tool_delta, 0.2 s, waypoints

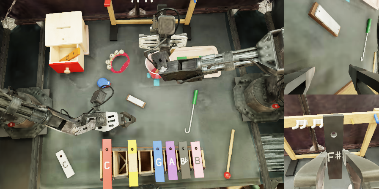R 55 629 439, -2 24 97, 100 1 2, 26. L -64 807 133, 72 67 21, 68 -73 0, 59. Camera 854, -1 96 28, 100 1 0

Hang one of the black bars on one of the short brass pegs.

R505507537499516498474 L500500500500500500500
